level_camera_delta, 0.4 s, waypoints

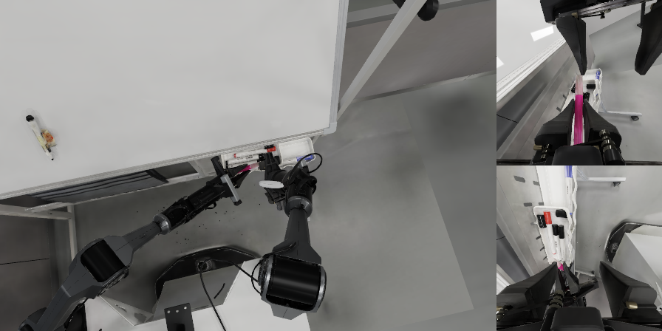R 41 900 156, -31 93 19, 25 27 -93, 71. L -24 930 195, 75 32 58, 42 45 -79, 13. Camera 831, -1 98 22, 100 1 0

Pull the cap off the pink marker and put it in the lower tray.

R502478524519503510479 L501479485496503532487
